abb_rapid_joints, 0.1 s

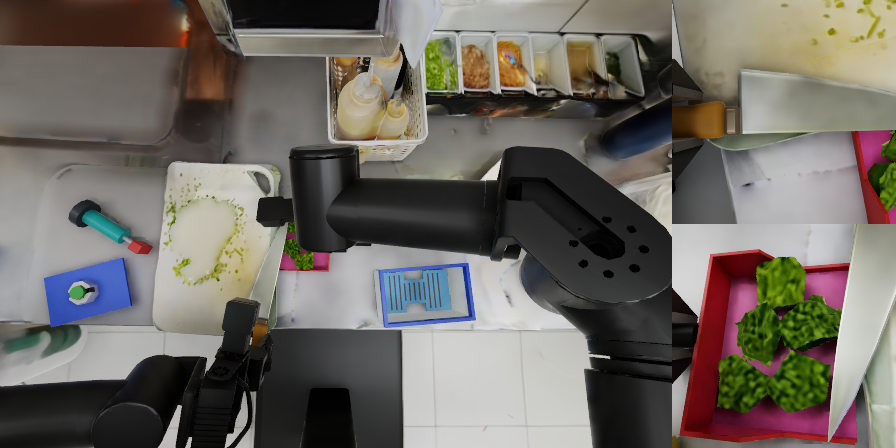R joints -82 -6 111 -85 -53 73 42, 352 -24 33, -26 -12 -96, 97 -2 -25, 18. L joints -38 63 -99 -144 104 9 78, 153 143 29, 20 -3 -98, -18 -98 0, 29. Camera 293 -6 707, 14 -1 -99, 0 -100 1
T_ROB_R: MoveAbsJ [-82.0,-6.1,110.6,-84.6,-53.1,72.6,41.8], vmax, fine, tool0;
T_ROB_R: g_MoveTo 18.3;
T_ROB_L: MoveAbsJ [-37.6,63.2,-99.5,-143.6,104.2,8.9,78.1], vmax, fine, tool0;
T_ROB_L: g_MoveTo 28.6;

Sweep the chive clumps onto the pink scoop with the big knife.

T_ROB_R: g_MoveTo 0.0;
T_ROB_L: MoveAbsJ [-38.7,66.6,-99.1,-145.4,104.8,10.1,76.7], vmax, fine, tool0;
T_ROB_L: g_MoveTo 18.5;
